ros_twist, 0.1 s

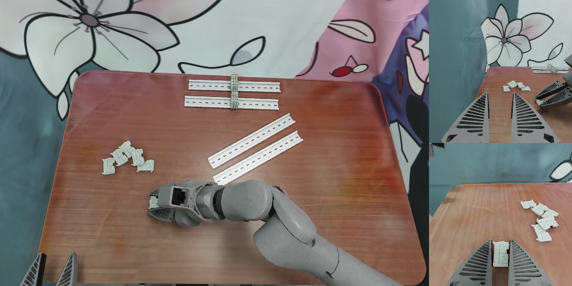R 407 73 26, 14 67 -72, 98 -20 1, 34. L 301 246 156, 93 -8 -35, -8 -100 0, 50. Camera 325 -40 724, 31 -9 -95, -12 -99 5

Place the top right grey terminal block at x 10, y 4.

right_twist: {linear: {x: 0.003, y: 0.000, z: -0.006}, angular: {x: -0.01, y: 0.02, z: 0.01}}
right_gripper: {position: 0.033}
left_twist: {linear: {x: 0.000, y: 0.000, z: 0.000}, angular: {x: 0.00, y: 0.00, z: 0.00}}
left_gripper: {position: 0.051}
